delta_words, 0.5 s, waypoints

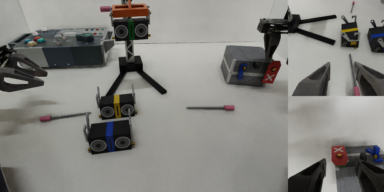R 360 211 431, 0 100 -2, -97 0 23, 43. L -253 214 355, 89 42 19, 19 3 -98, 35. Camera 315, -1 61 79, 100 2 0

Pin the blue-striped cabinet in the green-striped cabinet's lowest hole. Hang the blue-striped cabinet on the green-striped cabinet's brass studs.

R left 39 up 33 near 15 tipaway 18 cw 6 tipright 9 open 6 L left 10 down 68 near 44 tipnear 1 ccw 2 close 5
